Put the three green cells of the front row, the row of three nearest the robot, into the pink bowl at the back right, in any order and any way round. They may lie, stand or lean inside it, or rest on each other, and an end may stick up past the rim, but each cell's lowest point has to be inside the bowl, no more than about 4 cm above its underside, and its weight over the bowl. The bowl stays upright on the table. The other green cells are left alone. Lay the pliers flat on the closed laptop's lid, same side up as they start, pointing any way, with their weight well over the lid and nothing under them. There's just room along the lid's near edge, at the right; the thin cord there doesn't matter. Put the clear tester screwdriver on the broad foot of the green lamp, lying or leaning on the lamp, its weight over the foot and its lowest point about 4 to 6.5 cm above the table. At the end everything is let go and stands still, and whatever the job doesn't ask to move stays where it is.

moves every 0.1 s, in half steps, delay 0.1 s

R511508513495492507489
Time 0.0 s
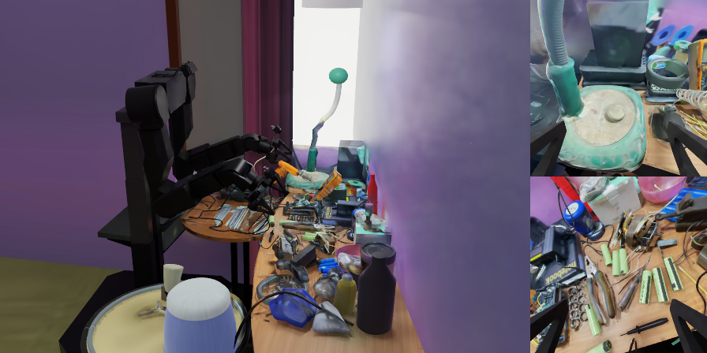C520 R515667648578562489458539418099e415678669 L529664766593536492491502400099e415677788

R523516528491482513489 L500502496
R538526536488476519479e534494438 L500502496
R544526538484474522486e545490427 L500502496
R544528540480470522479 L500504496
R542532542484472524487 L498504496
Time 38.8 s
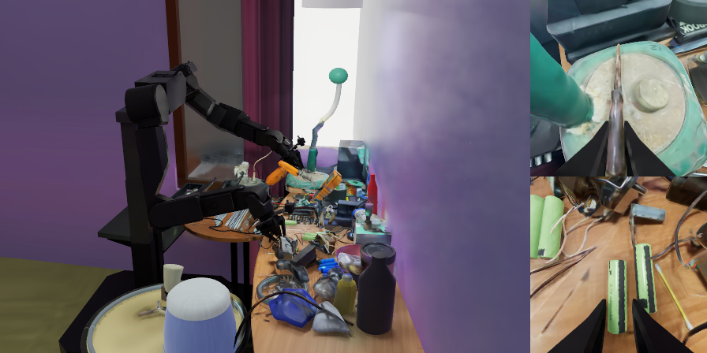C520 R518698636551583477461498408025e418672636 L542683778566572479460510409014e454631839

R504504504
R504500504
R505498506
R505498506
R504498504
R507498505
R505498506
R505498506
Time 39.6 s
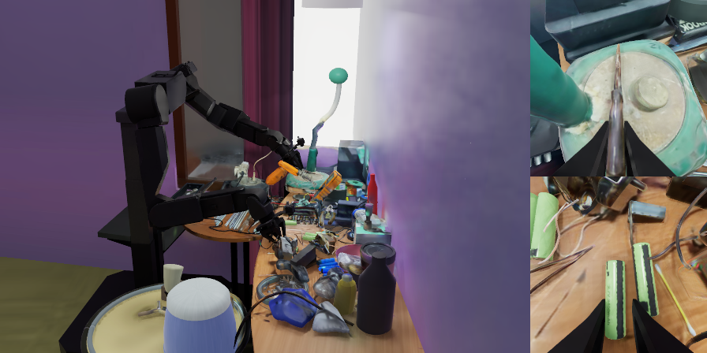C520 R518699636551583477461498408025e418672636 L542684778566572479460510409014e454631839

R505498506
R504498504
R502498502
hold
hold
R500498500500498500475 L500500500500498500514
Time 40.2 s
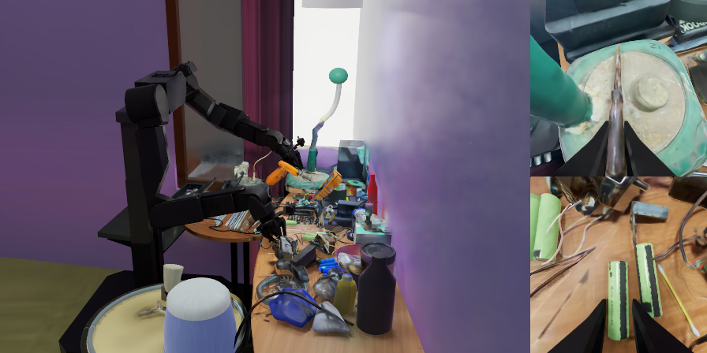C520 R519699636551583477461499408025e419672637 L542684778566572479460510409014e454631839

R500498500500498500475 L500500500500498500514
R500498498500500498483 L500500498500500500512
R500498498500500498483
R498500498500500500483
hold
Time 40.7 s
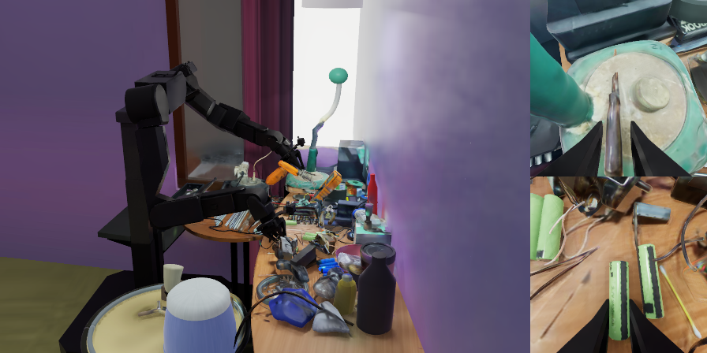C520 R519699636552583478462499408017e420671636 L542684778567572480461511409027e454630839

hold
R500462500 L492472503
R500426500 L486446505
R517386490497500494490 L473412511498502496508
R532360475495500490490 L466394525499500494508
R551386463493500487490 L466410525499500494515
R560426454493500487490 L465442513498502496511
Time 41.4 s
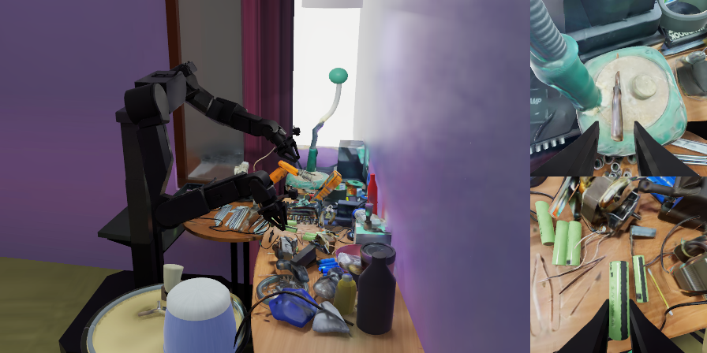C520 R521682636549585480462501408018e425669633 L536671781566572480461511409036e451625844

R553458451495502494490 L465462513500502498506
R532484459 L477472512
R536494456e527474471 L493480511
R548502453e533470471 L500488504
R560496438494502501490 L500490504
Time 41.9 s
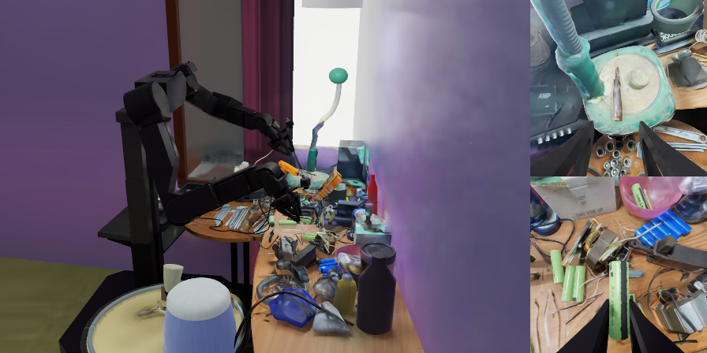C520 R532673628554581479462502408018e435663628 L530665782566572479459511409044e447620848

R542496458 L502490504
R536504460498502502490 L502490504
R548504453498502500490 L501492506
R560496438496504498490 L500494504
R539496450 L500498504
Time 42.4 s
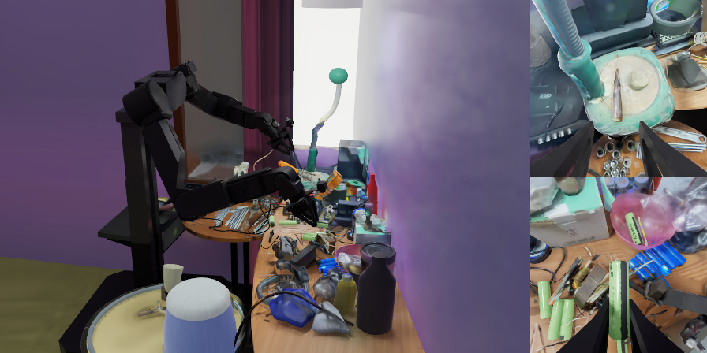C520 R545672619556580478463500407018e443657625 L530664782567572479460511409044e446620848

R535504452
R547504449498502500490
R558498440
R538496454
R533510452498504502490
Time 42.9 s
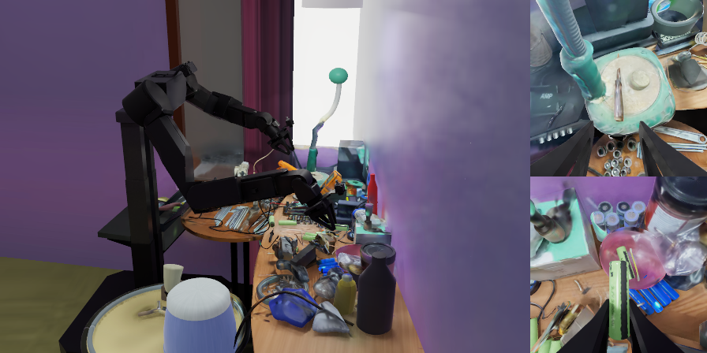C520 R558670609558578477462500407018e454648623 L530664782567572479460511409044e446619848

R543518450498502500490
R551522443500504502490
R532510461
R512536477
R505556487
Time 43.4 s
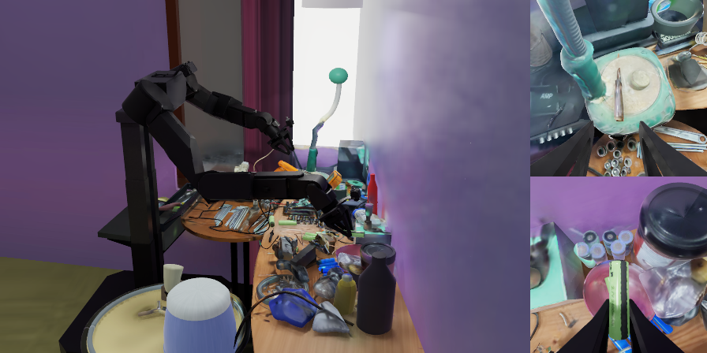C520 R568673600560576475462500408018e462641622 L530664783567572479460511409044e446619848

R499566490501502508490
R506546497
R513528505
R511518509
R503520508
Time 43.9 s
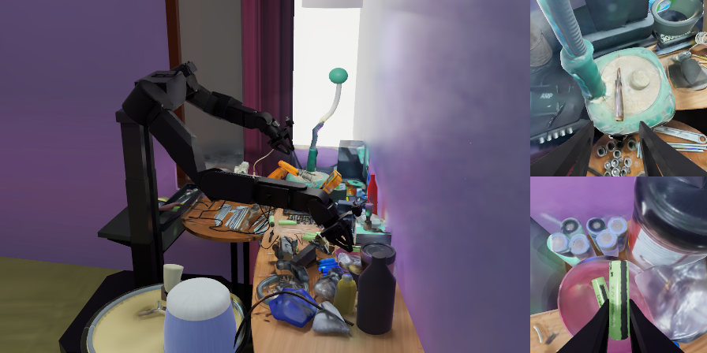C520 R568683597558578475461499408018e464639623 L530664783567572479460511409044e446619848

R503518508
R503518510
R505518510
R505516510
R505516510
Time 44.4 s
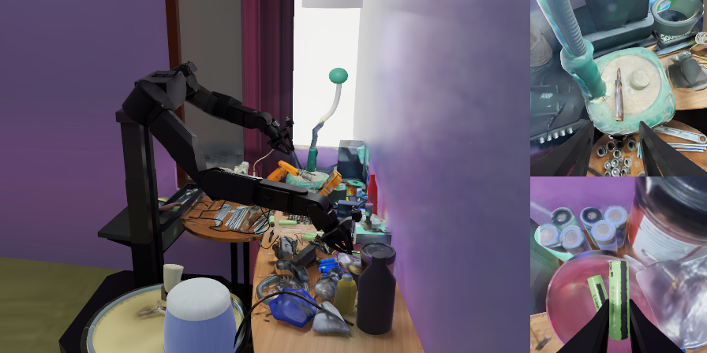C520 R568687597558578475461499408018e464639623 L530664783567572479460511409044e446619848

R505510510
R503506510
R505500510
R507498509500498498514
R507498509500498500508
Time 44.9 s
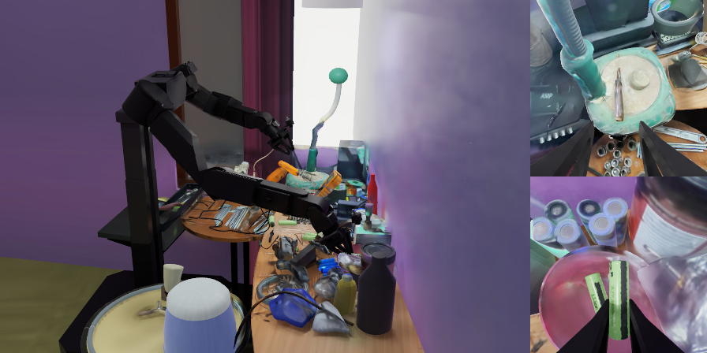C520 R568689597558578475460499408018e465639624 L530664783567572479460511409044e446619848

R505500510500498500507
R505500508
R500502504
hold
hold
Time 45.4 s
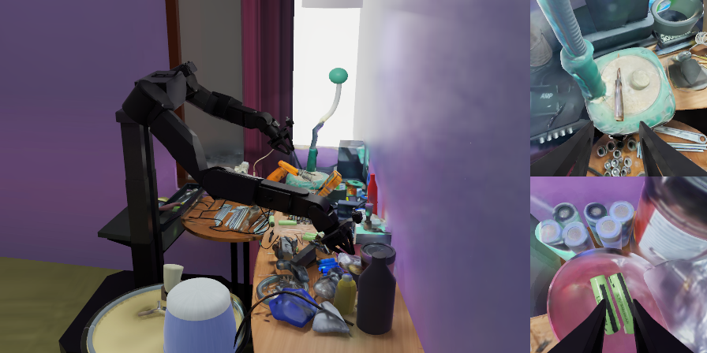C520 R569689598558578475461500408025e464640624 L530664783567572479460511409044e446619848

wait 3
R492470503
R484438506
R474404517495498492500
R455398514493500493500
R442428520491498495500
R440456526491496495500
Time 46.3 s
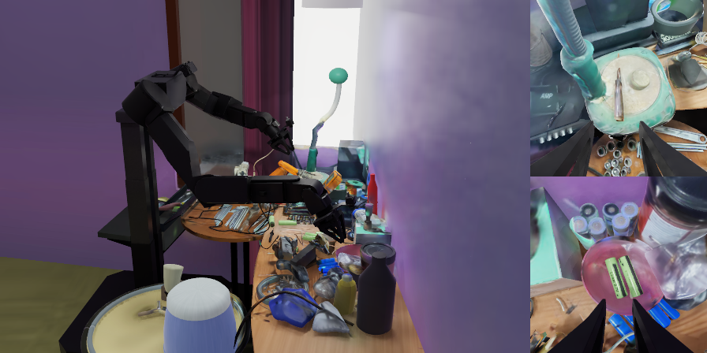C520 R560675605555580477462499408025e456646623 L530664783567572479460511409044e446619848

R440476528492496497500
R436484524492498499505
R436482522492500499505
R438482524492500499500
R438490528492498499500
